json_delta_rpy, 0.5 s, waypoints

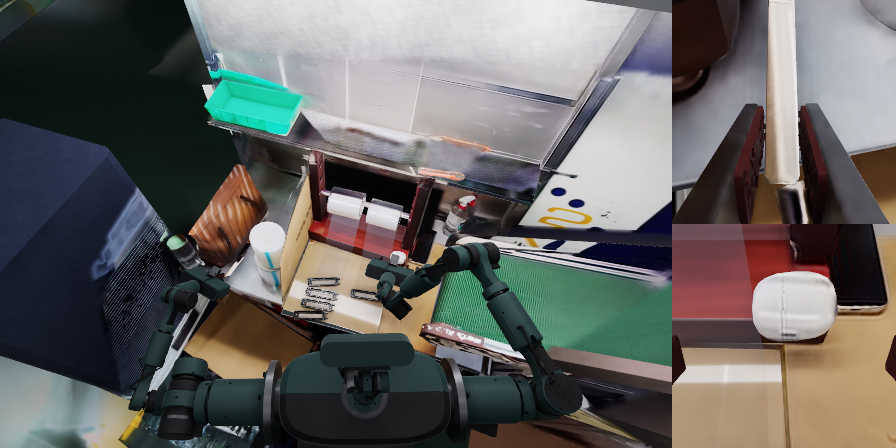R 495 -146 105, 67 -24 -70, -35 -94 -1, 86. L 481 479 46, 55 -32 -77, -50 -86 0, 14. Camera -121 33 1369, 53 2 -85, -1 -100 -3

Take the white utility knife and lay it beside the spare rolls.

{"right": {"position": {"x": 4.8, "y": -3.4, "z": -7.1}, "rotation": {"roll": -0.5, "pitch": 0.4, "yaw": 0.1}, "grip": 0.99}, "left": {"position": {"x": 14.8, "y": 1.7, "z": -8.7}, "rotation": {"roll": -0.2, "pitch": -0.2, "yaw": 1.2}, "grip": 0.00}}
